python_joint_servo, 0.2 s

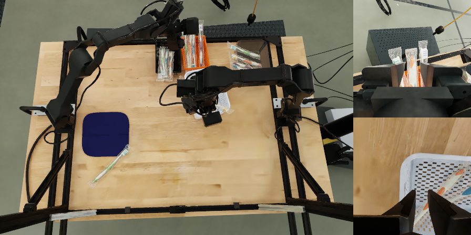R joints -3 108 95 -76 -1 -17, 14 -106 138, 0 1 -100, 97 24 1, 12. L joints 35 136 115 -23 -3 134, 370 -55 117, 45 -56 -69, -28 -82 49, 26. Camera -270 3 1027, 26 -1 -96, -3 -100 0
right.servo_j([-0.046, 1.879, 1.658, -1.334, -0.014, -0.295])
right.gripper.move(0.012)
left.servo_j([0.613, 2.374, 2.012, -0.406, -0.052, 2.346])
left.gripper.move(0.026)

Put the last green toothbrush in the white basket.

right.servo_j([-0.010, 1.611, 1.422, -1.236, -0.037, -0.311])
right.gripper.move(0.049)
left.servo_j([0.600, 2.201, 1.866, -0.471, -0.061, 2.363])
left.gripper.move(0.039)
